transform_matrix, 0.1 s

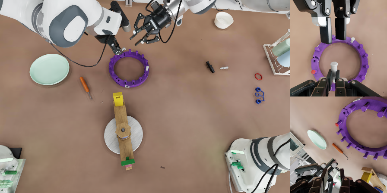R 475 -18 199, -35 74 -57, -46 -67 -58, 29. L 446 48 161, 15 -36 -92, -91 -42 2, 10. Camera -3 7 706, 38 -11 -92, -4 -99 10
right matrix: 0.813 -0.463 -0.354 0.475 -0.060 -0.671 0.739 -0.018 -0.579 -0.580 -0.573 0.199; gripper: 0.029
left matrix: 0.398 -0.906 0.146 0.446 -0.832 -0.423 -0.359 0.048 0.387 0.021 -0.922 0.161; gripper: 0.010

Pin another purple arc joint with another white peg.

right matrix: 0.806 -0.475 -0.353 0.470 -0.060 -0.660 0.749 -0.005 -0.589 -0.582 -0.561 0.188
left matrix: 0.398 -0.906 0.146 0.446 -0.832 -0.423 -0.360 0.047 0.388 0.021 -0.922 0.162; gripper: 0.000
